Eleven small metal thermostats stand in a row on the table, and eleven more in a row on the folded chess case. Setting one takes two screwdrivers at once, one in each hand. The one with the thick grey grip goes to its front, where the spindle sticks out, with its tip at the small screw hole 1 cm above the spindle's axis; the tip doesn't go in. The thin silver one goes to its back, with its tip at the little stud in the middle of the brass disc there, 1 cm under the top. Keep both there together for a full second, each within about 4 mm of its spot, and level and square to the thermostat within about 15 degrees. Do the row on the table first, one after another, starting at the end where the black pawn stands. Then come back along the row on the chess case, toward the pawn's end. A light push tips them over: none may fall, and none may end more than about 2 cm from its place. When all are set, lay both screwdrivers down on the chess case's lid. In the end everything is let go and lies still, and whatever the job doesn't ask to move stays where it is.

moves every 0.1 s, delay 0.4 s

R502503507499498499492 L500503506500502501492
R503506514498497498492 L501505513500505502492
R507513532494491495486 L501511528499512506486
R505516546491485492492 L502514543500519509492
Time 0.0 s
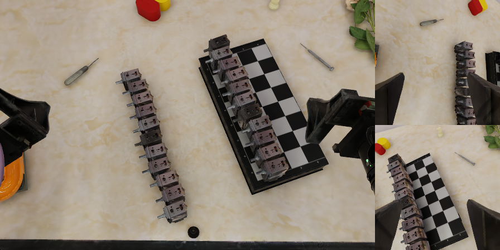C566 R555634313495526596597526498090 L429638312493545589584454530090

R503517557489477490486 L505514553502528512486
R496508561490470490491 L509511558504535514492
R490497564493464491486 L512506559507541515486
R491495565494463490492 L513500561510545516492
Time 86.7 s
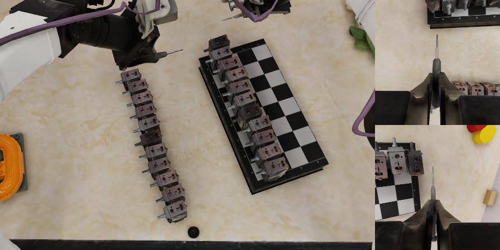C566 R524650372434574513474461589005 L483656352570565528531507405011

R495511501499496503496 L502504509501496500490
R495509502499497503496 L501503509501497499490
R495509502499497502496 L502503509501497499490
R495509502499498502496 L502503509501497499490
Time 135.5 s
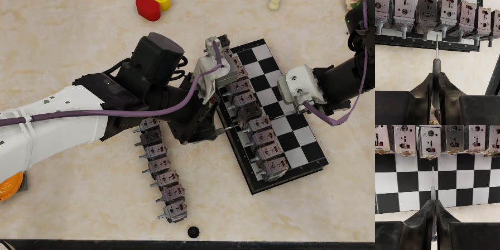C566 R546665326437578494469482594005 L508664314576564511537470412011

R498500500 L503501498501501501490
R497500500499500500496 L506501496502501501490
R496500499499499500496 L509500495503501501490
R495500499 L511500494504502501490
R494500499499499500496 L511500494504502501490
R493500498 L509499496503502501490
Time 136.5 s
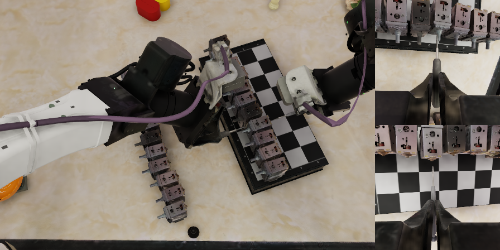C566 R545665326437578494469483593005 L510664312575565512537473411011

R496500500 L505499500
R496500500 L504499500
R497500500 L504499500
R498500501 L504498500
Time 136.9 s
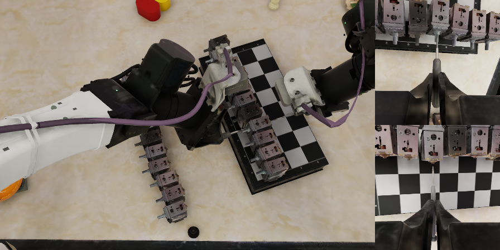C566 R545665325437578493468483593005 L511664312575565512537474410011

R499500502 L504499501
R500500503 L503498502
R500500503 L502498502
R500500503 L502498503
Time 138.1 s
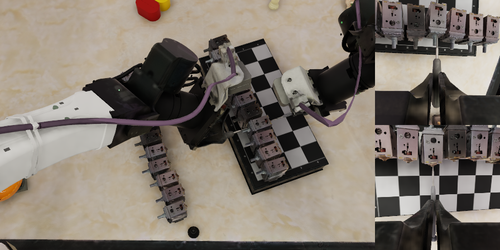C566 R544665325438578492467483593005 L512663312575564512536475410011

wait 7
R503499501501501500496 L492497498498503502490
R507499501 L484493497495506503490
R510500497501502499496 L482492493492506503490
R512500491500502499496 L482492490490504501490
R512500484499502499496 L487499485490501499490
R510500477498502499496 L493503479490499497490
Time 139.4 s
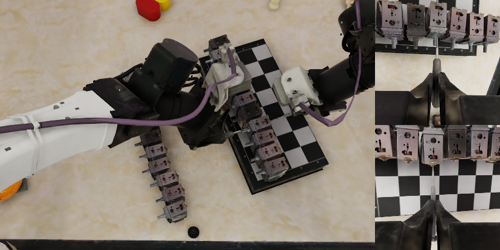C566 R544665325438578492467484593005 L511663312575565511535475410011

R507499476 L499504481493496496490
R503498479498500499496 L503506484495494495490
R503499485 L506498490498495494490
R503501487 L506492494500497494490
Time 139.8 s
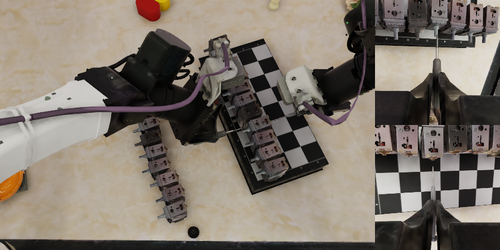C566 R546666325437578493470484594005 L508662311574567506533471410011

R503502488 L504490496501498496490
R503502489 L501490497501498497490
R503502489 L499492495
R503502489 L499493495
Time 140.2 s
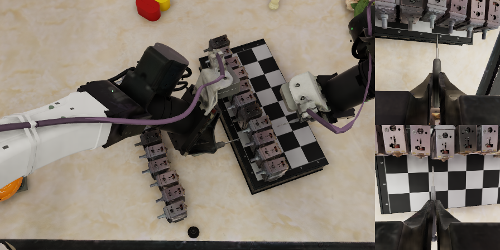C566 R547665322438578493470485594005 L508667308575566505537466414011

R503501491 L499494495
R501499495 L500496497
R501499498 L499501498
L499503499
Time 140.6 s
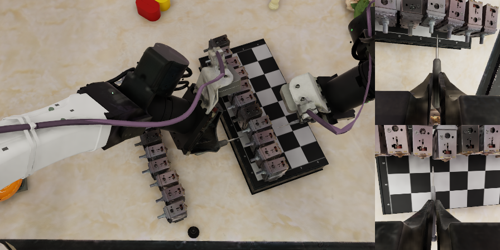C566 R547665321438578492470486594005 L509665308576564507537465414011

L499503499
hold
hold
hold
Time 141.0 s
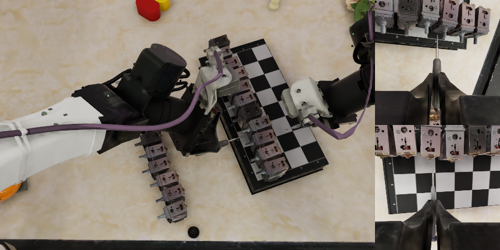C566 R547665319438578492470486594005 L509663308577563508537465414011

R498500500 L503501498501501500490
R496500499500499500496 L506501497503501501490
R495500499500498500496 L509500495504502501490
R495500499 L510500495504501501490
R494500498500498500496 L508500498504501500490
R493500498 L507499500504500500490
R494500498500497500496 L505499502504500500490
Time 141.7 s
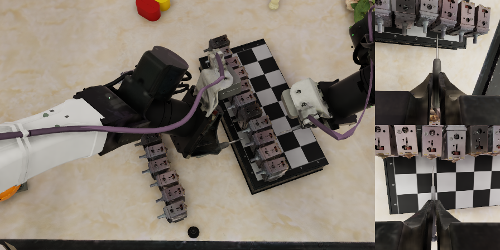C566 R547665319438578491470487594005 L510664306577564508537466413011

R495500499 L504500501
R496500499 L502500502
R496500499 L501500502
R496500500 L501500503
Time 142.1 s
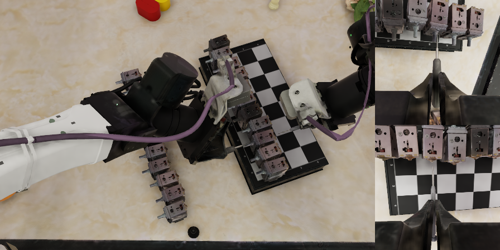C566 R547665318438578491469487594005 L512664305576564508535469412011

R497500500 L501500502
hold
hold
hold
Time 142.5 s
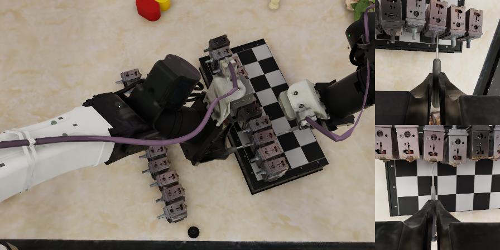C566 R546665318438578490468487594005 L513664304576564509536471411011

hold
hold
hold
hold
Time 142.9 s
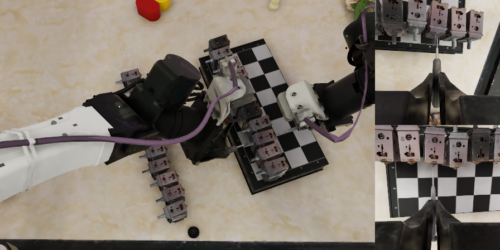C566 R546665318439578490468487594005 L513664305577564510536471411011

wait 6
R503500502 L493497499497503502490
R507500502501501500496 L485492498494506504490
R510500498 L483492495491506504490
R513499494500503499496 L484489493490505502490
R512500487498504499496 L491494489490501498490
R511500481497504499496 L495498484489499496490
R507500480497503499496 L502500486492496494490
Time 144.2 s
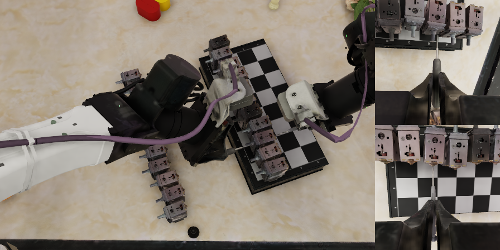C566 R546665318439578489467487593005 L511664304575565507534471411011

R505499482497503499496 L506501488494494494490
R504500487498503500496 L508495494497495494490
R504502489497503500496 L508490498499496494490
R504502491497503500496 L506488501501497495490
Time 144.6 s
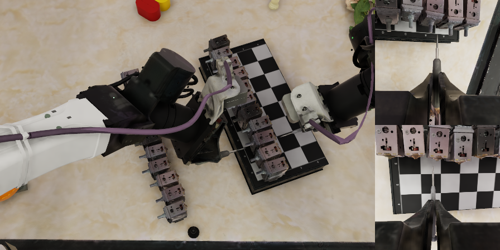C566 R548665316439579489468488594005 L509664302575567502533465413011

R504501492498502500496 L503490501500497496490
R504501492498502500496 L501491500500498498490
R504501493498503500496 L500492499
R503501494 L500493499
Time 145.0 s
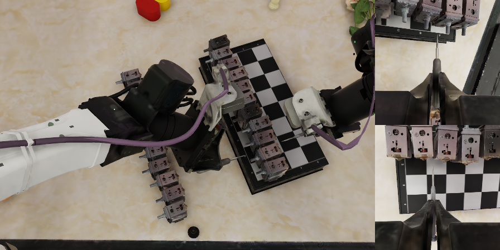C566 R548665314439579489468488594005 L510666300576564502535461415011

R502500495 L500496499
R501499498
L499502499
L499502499
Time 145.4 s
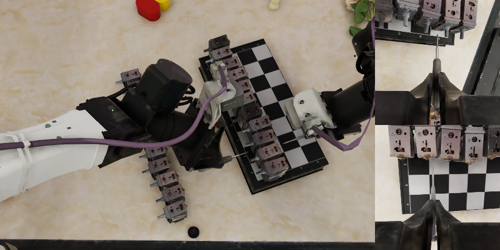C566 R549666313439579489469490594005 L510664301578563504536460416011

L499502499
L499502499
L499502499
L499502499
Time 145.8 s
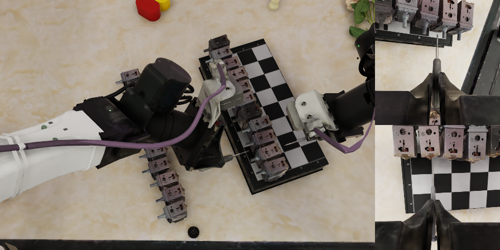C566 R549665313439579489470490595005 L511663301578562504536460416011

L499502499
L499502499
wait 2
R497500499500499500496 L503501498501501500490
R496500499500498500496 L506501496503501501490
R494500498 L509501495504501501490
R494500498500497500496 L510501495505501501490
R493500498500497500496 L509500499505500500490
R493500498500497500496 L508499501505499500490
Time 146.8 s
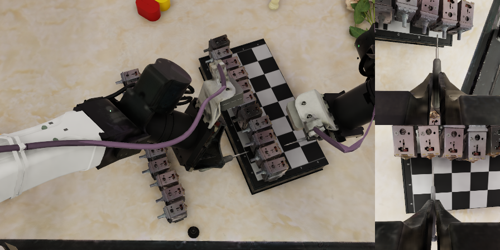C566 R549665312439579489471490595005 L511664300578562504536460416011

R494500498 L507498503505499499490
R495500498 L506498504504499499490
R496500499 L505497505504499498490
R497500499 L504497506503499498490
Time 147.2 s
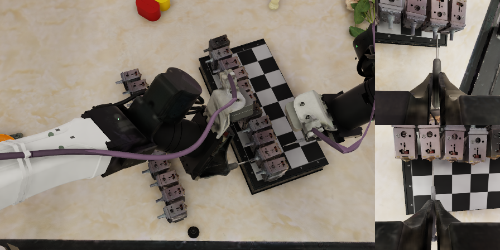C566 R548665312439579488470490595005 L513664297577564504535463414011

R497500499 L504496505503500498490
R497500499 L504496504502500498490
R497500500 L504497504
L504497503
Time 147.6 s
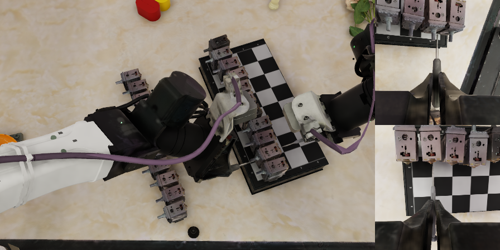C566 R548665312439579488469491595005 L514665297576565506536466413011

L503498503
L502499502
hold
hold
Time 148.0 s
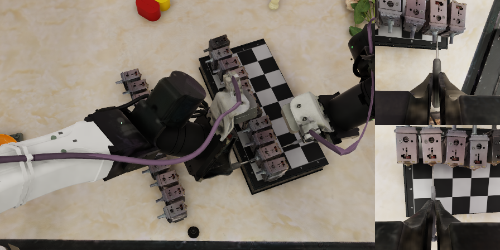C566 R547665312439579487468491594005 L514664297577564507536466413011

hold
hold
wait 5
L501498501
L501498501
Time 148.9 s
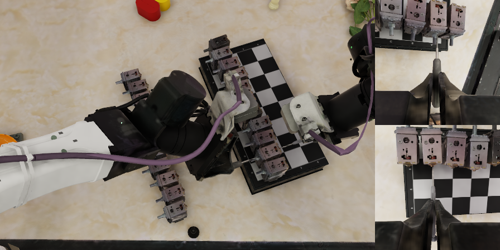C566 R547665311439579487468491594005 L515664298577563507535467413011

hold
hold
hold
hold
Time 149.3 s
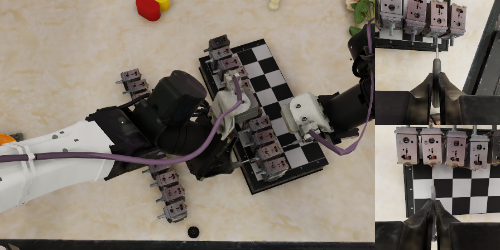C566 R547665311439579487468491594005 L515664298577563507535467413011

R504500501 L493496499497503502490
R507500501501500500496 L487492498495506504490
R511500497500501500496 L484492495492506503490
R513500491500501499496 L482496491490505502490
R513501484498502499496 L485505485488502501490
R512501477497502499496 L490507481487500499490
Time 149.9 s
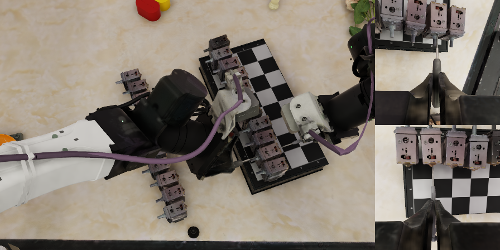C566 R547665312439579487468490594005 L515663298577563506535467412011

R510500477497501499496 L497509483490497497490
R508498482 L500512484492495496490
R506499487 L501509488495495496490
R505500489 L501502493497496496490
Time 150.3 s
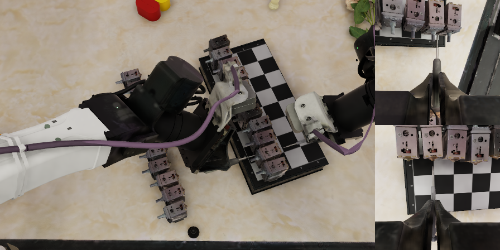C566 R549666311439579488470491595005 L513661298577564501532462413011

R505501490 L501498495499498497490
R505500491 L499498496
R505500491 L497500494
R505500491 L496500494
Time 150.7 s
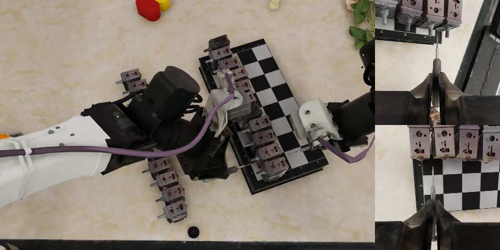C566 R550665308439578488471492595005 L513664295578563499535456417011

R504499493 L496500494
R503500495 L497499496
R501500498 L499498498
hold
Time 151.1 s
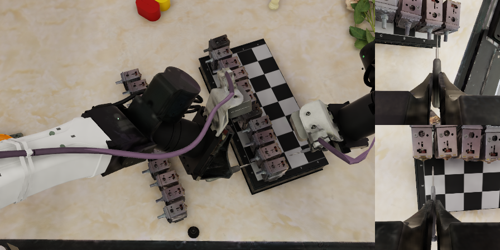C566 R550666307439578488471493596005 L514664295579561500535455418011

hold
hold
hold
R498500500500499500496 L503501499502500501490
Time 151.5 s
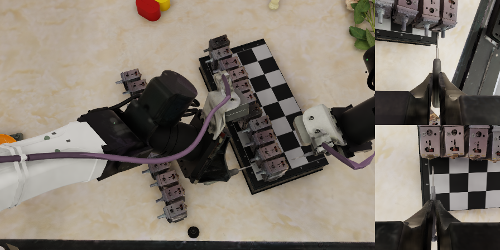C566 R551665305440579487471493595005 L513663294579561500535455418011

R496500499 L506501497504500501490
R495500498500498500496 L509501495505501501490
R495500498500497500496 L510500496506500501490
R494500498 L508500498506500501490
R494500498500497500496 L507500500505499501490
R495500498 L505500502504499500490
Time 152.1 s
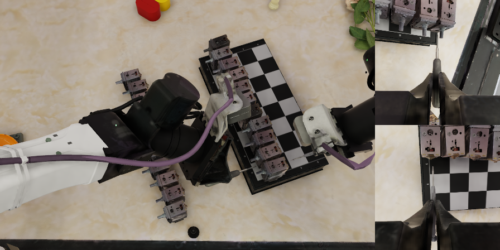C566 R551665305440579487471493595005 L514664293579562501535456417011

R495500499 L504499502503499500490
R496500499 L503499503
R497500499 L502500502
R497500499 L501500502
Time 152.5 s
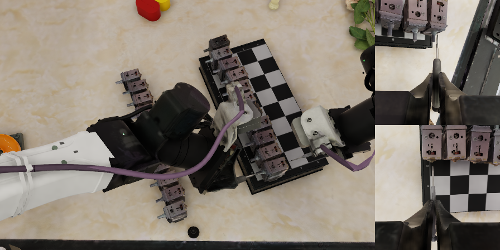C566 R550665305440579486469493595005 L516664291578562502534460415011

R497500499 L501500502
R498500500 L501500502
hold
hold
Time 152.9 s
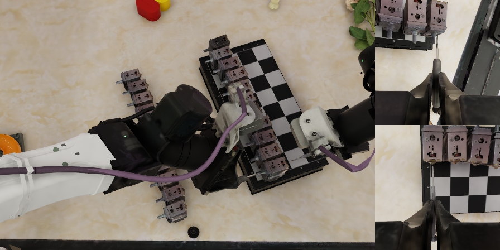C566 R550665305440579486468493595005 L517664291578562504535462414011

hold
hold
hold
hold
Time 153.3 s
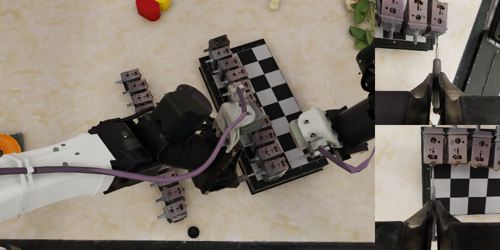C566 R549665305440579485467493594005 L517664291578562504535462414011

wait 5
R504499502 L499498496496503498490
R508498504 L497495491491507496490
R509497516499505500496 L498495485492506497490
R508496527498510501496 L500496481495504498490
R502497538497519502496 L505496471500499501490
R495498543496527503496 L508495460504495503490
R489498546496535505496 L519494456510491504490
R485496551496540507496 L527493464513486505490
R483496555496545508496 L536497489517481506490
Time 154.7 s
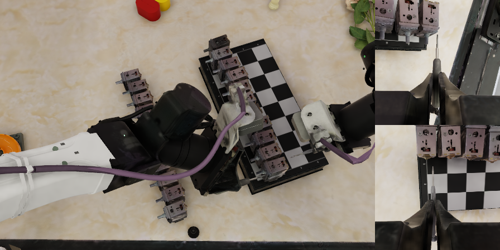C566 R551665308440579486472495596005 L517663289580560499531458415011

R480497555495547509496 L543500509518477507490
R479499554494548510496 L550502527520476507490
R481502552494548509496 L548506533520476508490
R484506552493548508496 L542513532519478509490
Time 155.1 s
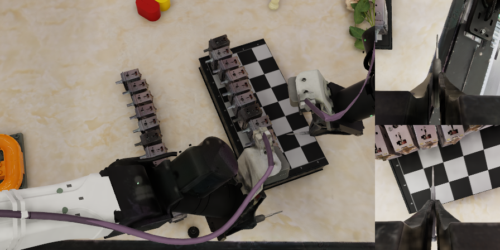C566 R551667317439579501502500600005 L524662272577564504532467411011

R485506553495547506496 L539518529518480509490
R485508553496544506496 L534525526514484507490
R485508553498541505496 L530531524510488506490
R486508548500532504496 L523532521506491504490
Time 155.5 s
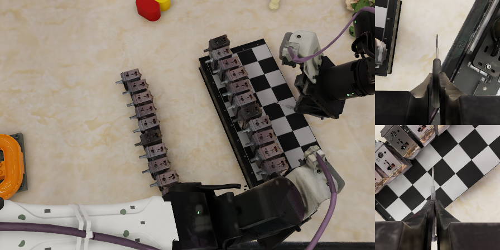C566 R546666329439576523543507590005 L541664274571564528548485414011

R486506546503524503496 L521528519504494501490
R489499541506515503496 L517516515503495499490
R490493537509509503496 L515507514502496497490
R493489531509506502496 L512498511502497497490
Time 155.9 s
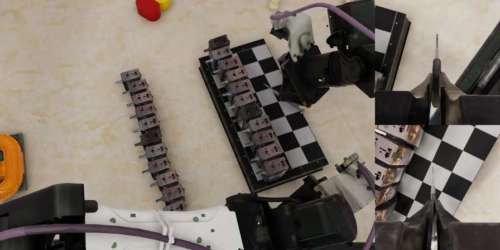C566 R542672338449578536573516567005 L553673280562565544558499419011

R495488527509504502496 L509493511502497497490
R495487524509502501496 L506494510502497498490
R496488522509501501496 L504495510502497498490
R496488521508501501496 L503496510502497499490
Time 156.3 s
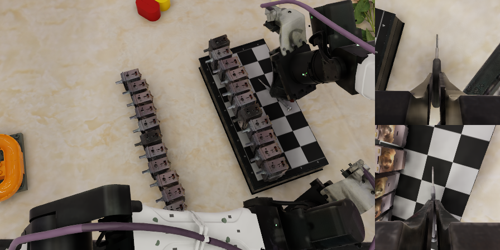C566 R540677343454579540581519555005 L557681281560566545559501419011

R496488521508501501496 L502497510502497499490
R496490519508501501496 L502498509502497499490
R497493513506501501496 L500499508
R499497506 L499500506
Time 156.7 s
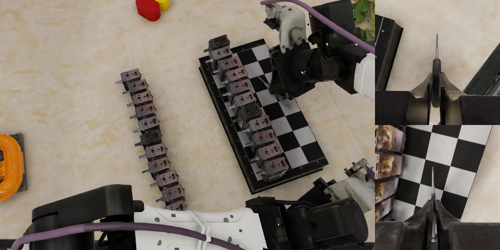C566 R539676344455579542582518554005 L558681281561565545559501419011

R500500502 L500499503
hold
R500502498
R501502498
